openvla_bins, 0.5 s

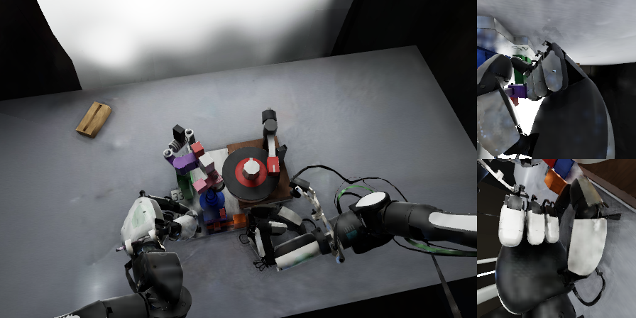R 27 113 624, -57 -19 80, 67 -68 31, 0, tips 43 85 64, 45 60 69, 27 74 5, 40 74 -9, 51 73 -27. L -99 108 625, 62 -56 55, -78 -41 47, 0, tips 36 -85 64, 34 -58 66, 12 -75 5, 24 -77 -10, 38 -77 -26. Camera 640, 0 -43 -90

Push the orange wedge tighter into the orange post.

132 126 129 129 131 128 0 128 128 128 128 128 128 128 128 128 128 128 128 128 128 128 128 128 128 128 128 128 0 128 128 128 128 128 128 128 128 128 128 128 128 128 128 128
